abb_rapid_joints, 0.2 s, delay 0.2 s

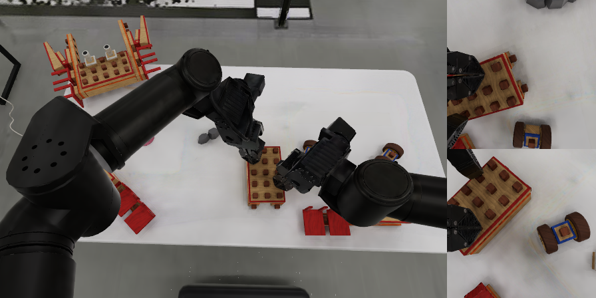R joints -68 -38 92 -114 -159 -31 -70, 401 -57 78, 9 10 -99, -68 -72 -14, 0. L joints 102 163 94 -52 136 68 41, 466 12 79, -8 -26 -96, -30 -91 28, 0. Camera 213 86 740, 39 1 -92, 2 -100 0
T_ROB_R: MoveAbsJ [-68.3,-37.9,92.4,-113.9,-159.1,-30.9,-70.5], vmax, fine, tool0;
T_ROB_R: g_MoveTo 0.0;
T_ROB_L: MoveAbsJ [102.3,163.5,93.5,-52.4,136.3,68.5,40.8], vmax, fine, tool0;
T_ROB_L: g_MoveTo 0.0;

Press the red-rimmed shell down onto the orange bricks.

T_ROB_R: MoveAbsJ [-67.3,-37.9,93.2,-113.3,-158.8,-30.7,-70.2], vmax, fine, tool0;
T_ROB_L: MoveAbsJ [103.2,163.5,93.0,-52.2,135.0,68.4,39.7], vmax, fine, tool0;
